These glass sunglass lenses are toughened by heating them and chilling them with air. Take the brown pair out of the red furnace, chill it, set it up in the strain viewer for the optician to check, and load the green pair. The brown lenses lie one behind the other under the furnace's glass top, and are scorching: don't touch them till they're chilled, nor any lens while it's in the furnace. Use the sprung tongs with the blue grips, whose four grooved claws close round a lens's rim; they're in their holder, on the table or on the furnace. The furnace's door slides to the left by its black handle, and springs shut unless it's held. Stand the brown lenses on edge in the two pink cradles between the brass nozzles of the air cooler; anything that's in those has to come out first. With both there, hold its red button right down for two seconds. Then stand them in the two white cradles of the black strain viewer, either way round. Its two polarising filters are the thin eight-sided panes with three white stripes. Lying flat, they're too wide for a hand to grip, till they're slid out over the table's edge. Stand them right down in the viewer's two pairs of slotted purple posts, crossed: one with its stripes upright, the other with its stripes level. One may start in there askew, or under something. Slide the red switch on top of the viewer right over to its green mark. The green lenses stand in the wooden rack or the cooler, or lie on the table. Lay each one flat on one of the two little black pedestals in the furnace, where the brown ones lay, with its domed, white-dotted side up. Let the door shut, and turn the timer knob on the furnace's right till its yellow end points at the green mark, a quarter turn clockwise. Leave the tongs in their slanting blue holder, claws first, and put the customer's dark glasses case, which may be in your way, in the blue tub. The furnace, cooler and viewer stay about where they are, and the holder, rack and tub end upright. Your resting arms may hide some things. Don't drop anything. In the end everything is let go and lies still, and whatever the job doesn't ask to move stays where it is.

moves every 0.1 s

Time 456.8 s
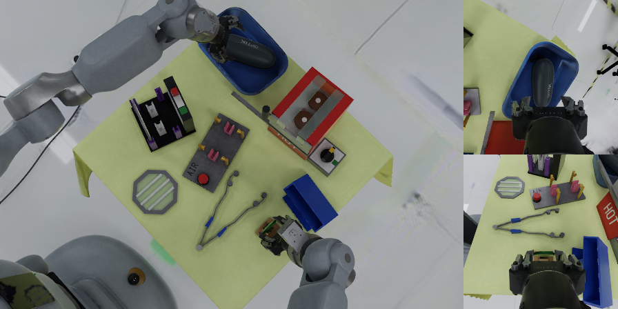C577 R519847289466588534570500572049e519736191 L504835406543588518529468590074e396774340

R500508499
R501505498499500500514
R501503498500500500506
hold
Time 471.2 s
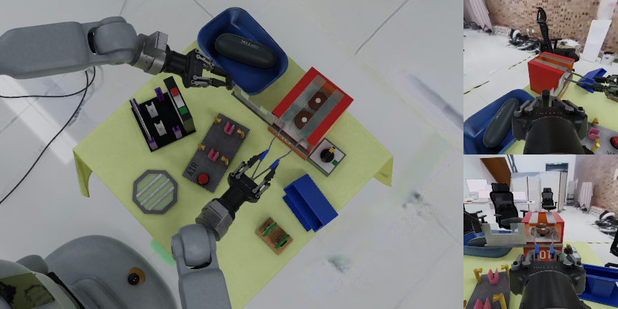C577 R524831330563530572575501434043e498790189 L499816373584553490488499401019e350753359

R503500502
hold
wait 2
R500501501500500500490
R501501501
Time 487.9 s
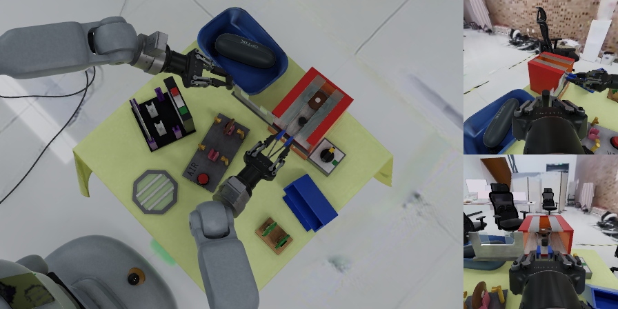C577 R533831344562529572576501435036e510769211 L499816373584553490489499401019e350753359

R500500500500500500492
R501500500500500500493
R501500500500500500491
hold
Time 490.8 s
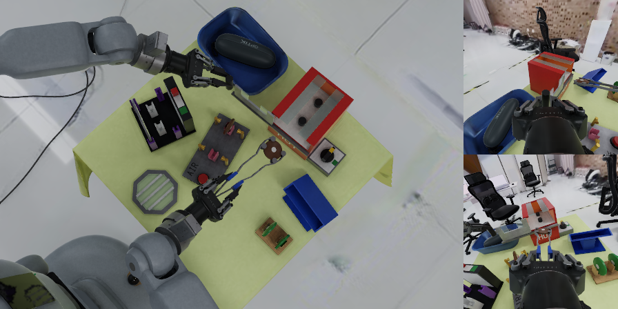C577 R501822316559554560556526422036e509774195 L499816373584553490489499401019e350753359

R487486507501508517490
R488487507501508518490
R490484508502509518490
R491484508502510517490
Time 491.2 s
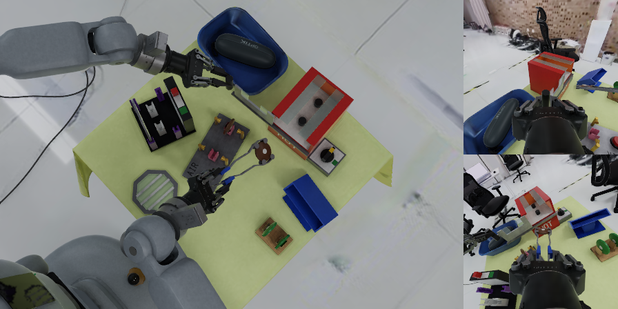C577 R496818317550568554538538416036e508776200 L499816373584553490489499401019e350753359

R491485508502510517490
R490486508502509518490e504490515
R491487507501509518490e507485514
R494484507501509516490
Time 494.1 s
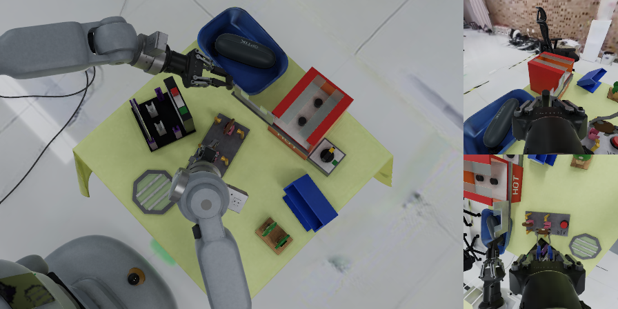C577 R480810326491590544453535419036e507776211 L499816373584553490489499401019e350753359

R502514502498500501490
R502513501
R502510502498500500490
R501509502e494508505
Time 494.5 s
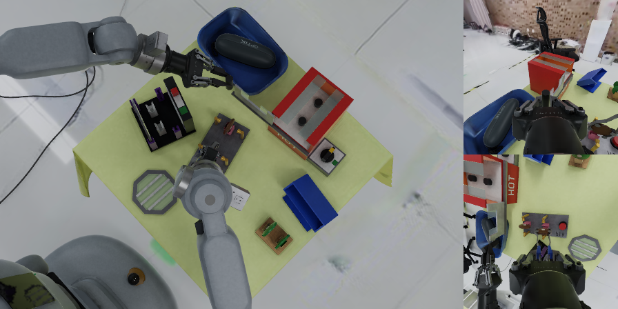C577 R481815327491591541452532418036e506777211 L499816373584553490489499401019e350753359

R501509502499499500490e494509504
R500506501
R501505501499500501490
R501505502
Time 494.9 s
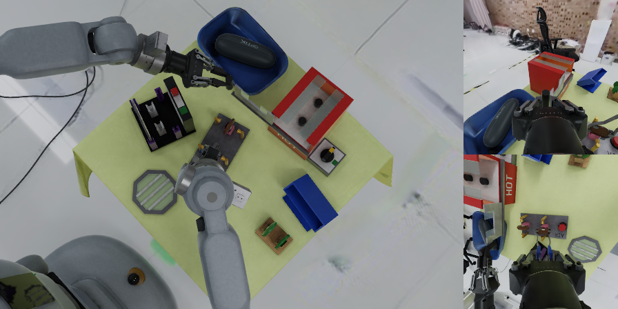C577 R481818327490591540452531418036e504779212 L499816373584553490489499401019e350753359

R501507502499499500490
R501507501
R501504501
hold
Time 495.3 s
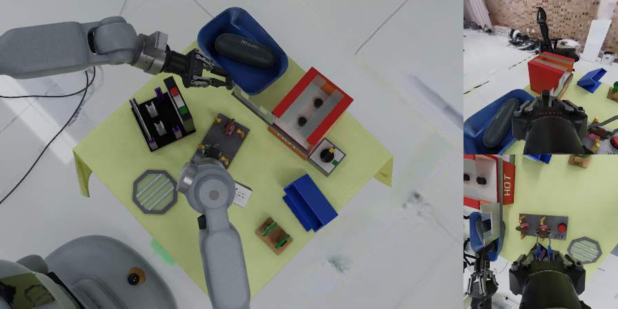C577 R481820327489591539452530417036e504779213 L499816373584553490489499401019e350753359

hold
hold
hold
hold
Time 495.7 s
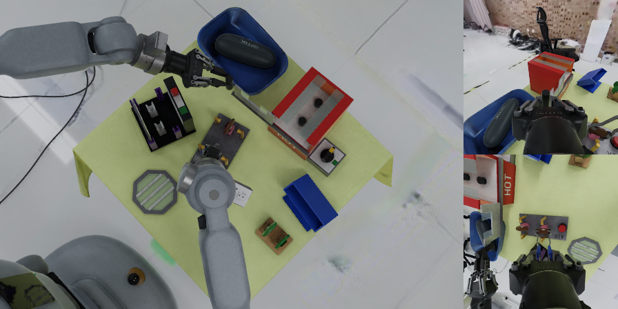C577 R481820327489591539453530417036e504779213 L499816373584553490489499401019e350753359

hold
R500500500499500500514
R500500500499500500507
hold
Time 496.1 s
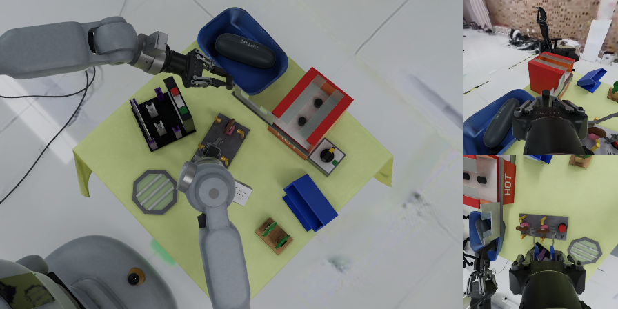C577 R481820328489592539453529417045e504779213 L499816373584553490489499401019e350753359

hold
hold
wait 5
R498483496503501499500
R495466492506501497500
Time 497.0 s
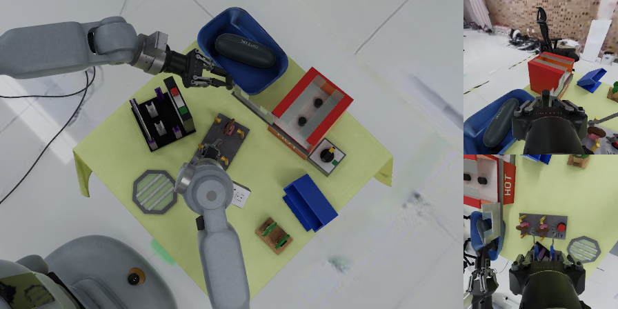C577 R480816326490591540452531418045e505778212 L499816373584553490489499401019e350753359

R500461489508495494500
R503466488507491492500
R510480487505487490500
R512488489504484488500
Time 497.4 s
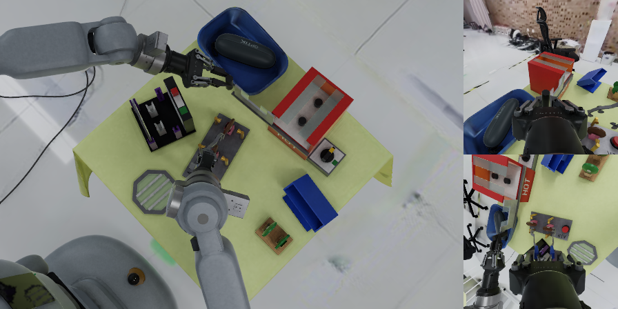C577 R482805322495588547470543415045e508774206 L499816373584553490489499401019e350753359

R515493488503485488500
R514493488503484489500
R515494488503484489500
R515493489504485489500
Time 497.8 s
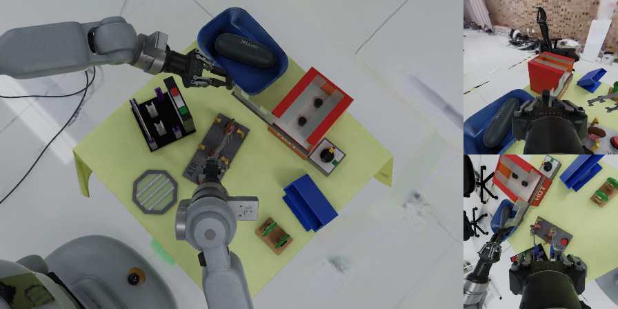C577 R488803318498587550498550413045e511771197 L499816373584553490489499401019e350753359

R514492489504484489500e507485475
R514493488503484489500e507483475
R516494488503484488500
R514495488503484489500
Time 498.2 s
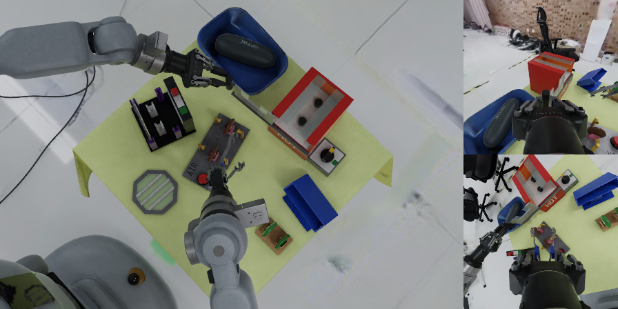C577 R494800313499584554526552419045e513766188 L499816373584553490489499401019e350753359

R514496487502484489500
R514495488501484490500
R514495489501483491500
R515496489500483491500
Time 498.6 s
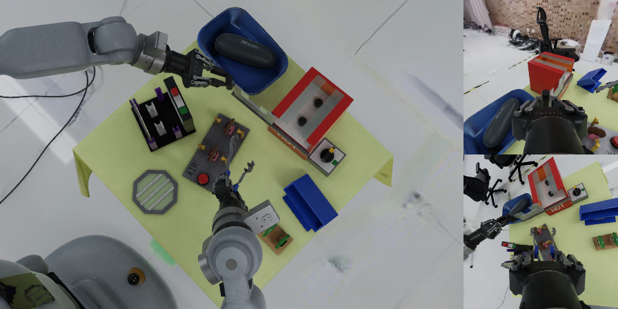C577 R498798309497584555553548430045e513761181 L499816373584553490489499401019e350753359

R516497489499483491500
R514497490499483491500e504479487
R514498490499483492500e509454484
R515499488497483492500
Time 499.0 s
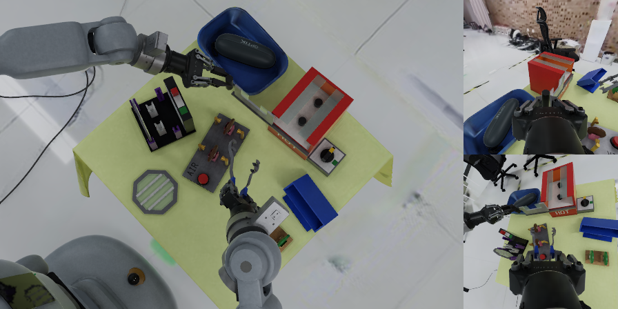C577 R502797306493584553574540446044e515748177 L499816373584553490489499401019e350753359

R518500487496483491500
R520501483494481490500e489349511
R526501478493479490500e473347526
R532500473491478489500e463360536
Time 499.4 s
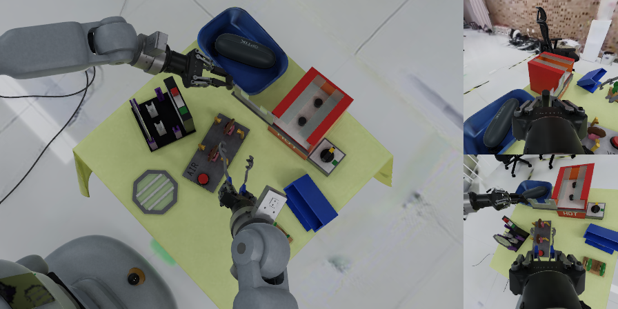C577 R500798306487586549587534464044e515711182 L499816373584553490489499401019e350753359

R539499469490478488500e458382542
R541497470489479487500e460412542
R533498478489481489500e469446540
R520500488491484492500
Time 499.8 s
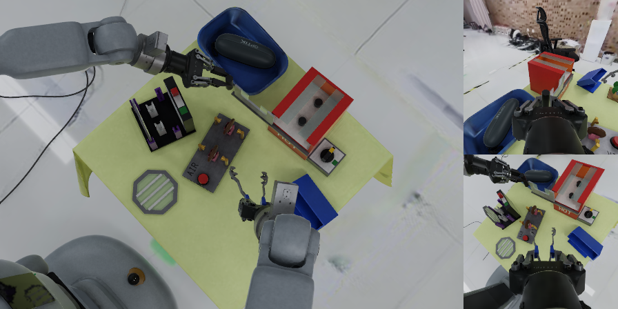C577 R511798297487593533598517489044e503681197 L499816373584553490489499401019e350753359

R512503492492484494500
R509503492491484495500e487487532
R509504492491484495500e484486536
R511503494492484494500
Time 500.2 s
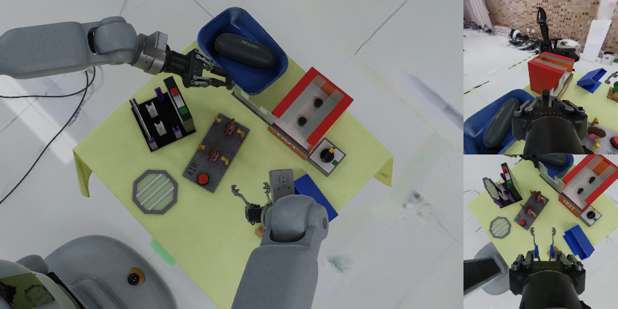C577 R515799294488598518599509512044e498676210 L499816373584553490489499401019e350753359

R511503494492484495500
R509503494492483495500e483493534
R509504494492483495500e481493535
R510503492491483494500
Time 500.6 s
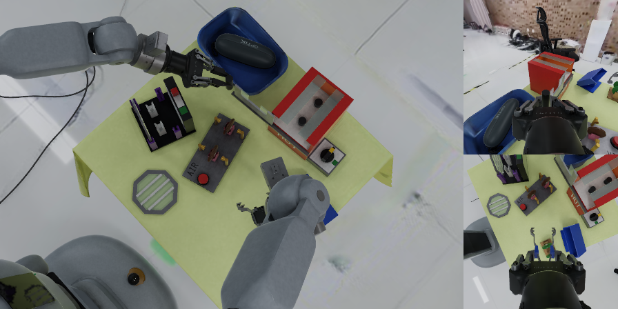C577 R519801291493600504593505536044e492674222 L499816373584553490489499401019e350753359

R510503493491484495500
R508504493491484495500
R507504494492485495500
R505503495494487497500e502506506
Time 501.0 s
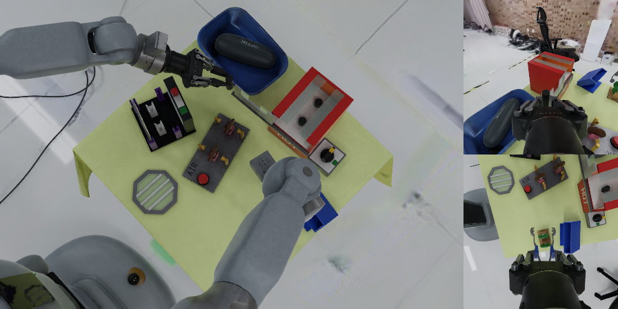C577 R523802287502600491583503556044e488674230 L499816373584553490489499401019e350753359

R504503496495489498500e507507500
R502503497496490498500
R502503497495489498500
R503503496494489497500e504506503
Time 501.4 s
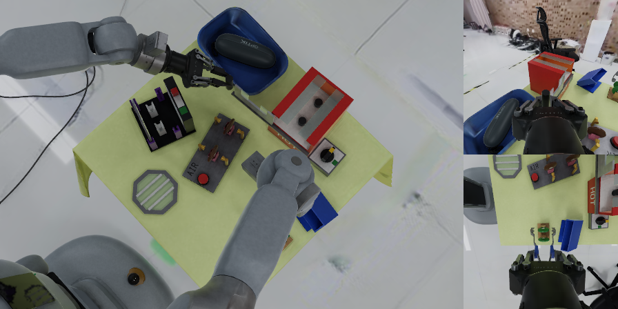C577 R525802286508598485573504569044e489676231 L499816373584553490489499401019e350753359

R502502497496494498500e510508496
R497502500
hold
hold
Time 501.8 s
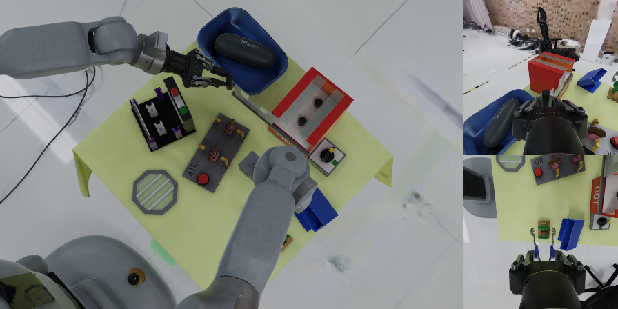C577 R525803285510598483570505571044e491678230 L499816373584553490489499401019e350753359

hold
R500512499
R500522499
R500518498500501500500e513513496
R499515498e513512494
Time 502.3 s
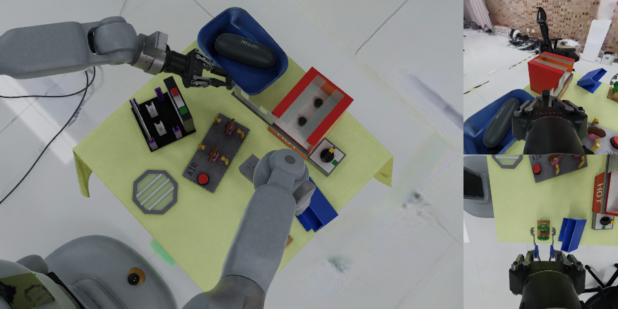C577 R526809285510598483571505570044e494682231 L499816373584553490489499401019e350753359

R498516500
R498517499
R499514499
R499511500
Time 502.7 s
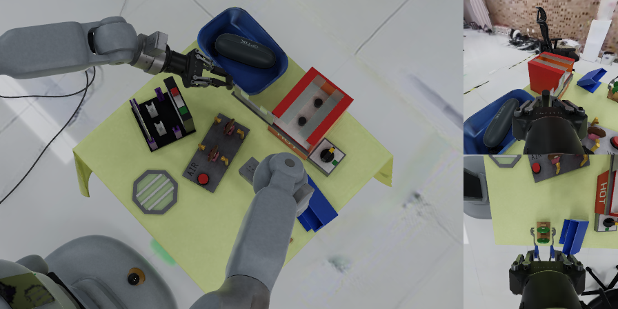C577 R526815285510598483571505570044e497685231 L499816373584553490489499401019e350753359

R499509500
R500507500e506507497
R500507500e507507497
R499508500
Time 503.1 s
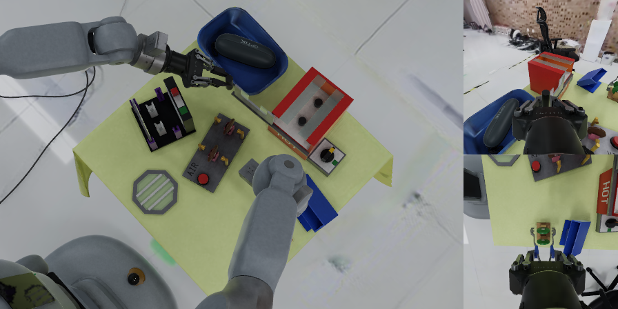C577 R526818285510598483571505570044e498688231 L499816373584553490489499401019e350753359

R499505500
R500502500501500500490
R500501500501500500490
R500500500500500500490
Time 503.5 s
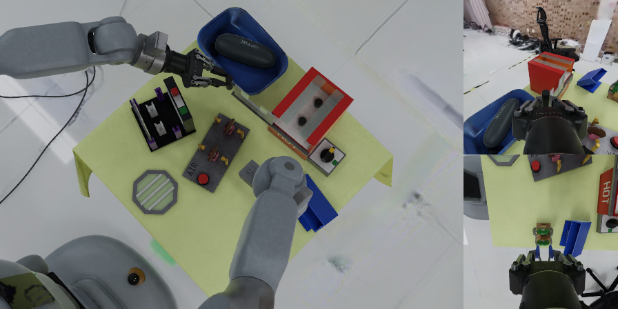C577 R526819285510598484571505570039e499688230 L499816373584553490489499401019e350753359

R500500501500500500493
R500500500500500500492
R499501500500500500494
R499501500500500500492
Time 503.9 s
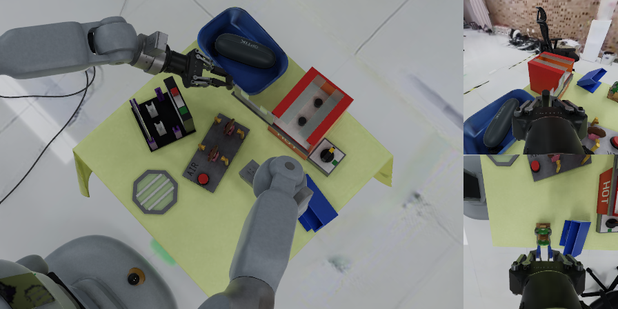C577 R526819285510598484571505570036e499688230 L499816373584553490489499401019e350753359

R499501500500500500493
R499501500500500500490
hold
hold
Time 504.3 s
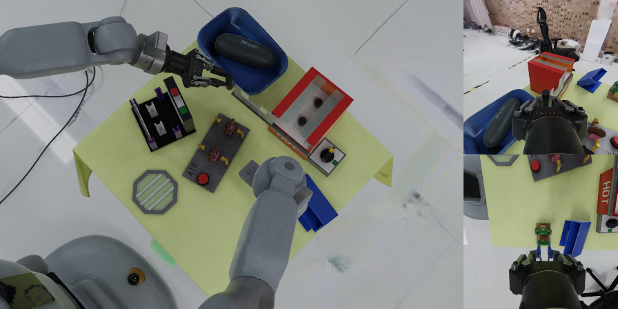C577 R526819285510598484571505570036e499688230 L499816373584553490489499401019e350753359

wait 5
R500483500
R500466500
R495475510506504500490
R488495518512508500490
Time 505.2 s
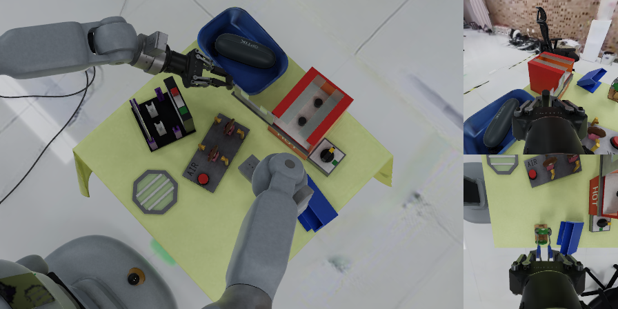C577 R524811288509599489574500567036e498684226 L499816373584553490489499401019e350753359

R483512517514511501490
R482516518515512501490
R482517514515511501490
R483515512515511501490e508504482
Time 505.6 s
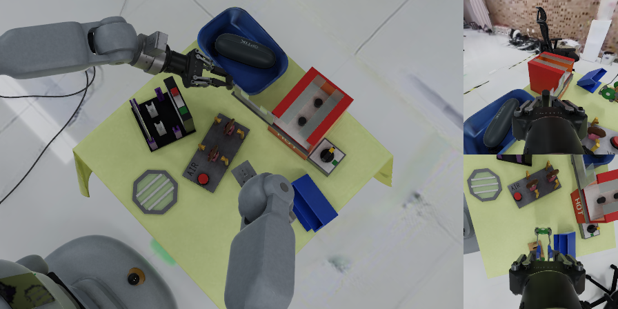C577 R518817296509599510585487551036e505689216 L499816373584553490489499401019e350753359

R486512510515511502490e505500484
R491510508515511500490
R492509506515512501490
R488509506515511502490e507506482
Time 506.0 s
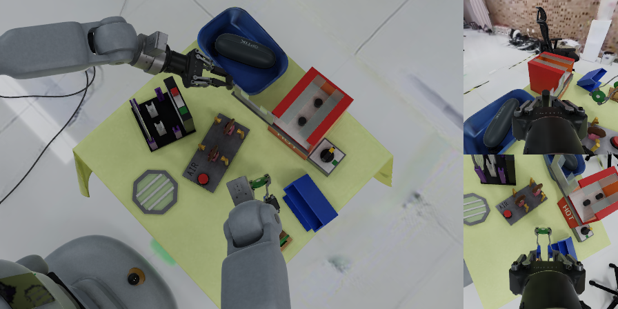C577 R515821301513594530592478531036e508692208 L499816373584553490489499401019e350753359

R490507506516511501490e503503487
R493506503515511500490
R493506503515511501490
R492506504515511502490
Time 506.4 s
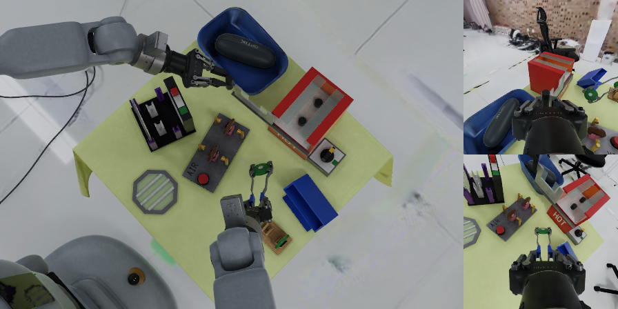C577 R514822303520585548596472510036e511696202 L499816373584553490489499401019e350753359

R491505505516512502490
R491506505516512501490
R490507504515511501490
R491507504515511502490
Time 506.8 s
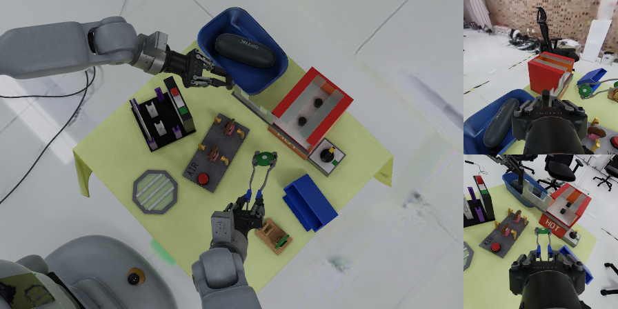C577 R512824306530572562595473486036e516707198 L499816373584553490489499401019e350753359

R493506504516512502490
R493506504516512501490
R492507504515511501490
R491508505515511502490
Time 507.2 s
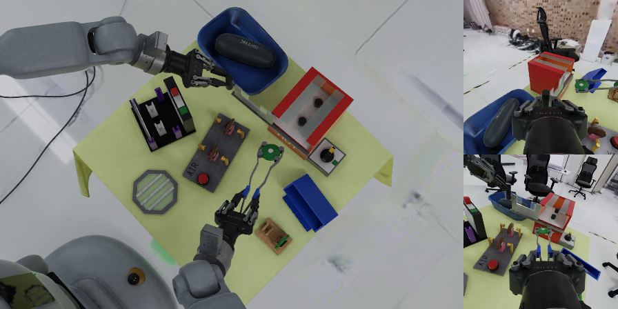C577 R511825308541557571591479464036e518720200 L499816373584553490489499401019e350753359

R491507505515511502490
R492507505515511501490e501544515
R495505504509507501490e500530509
R495507503508506501490
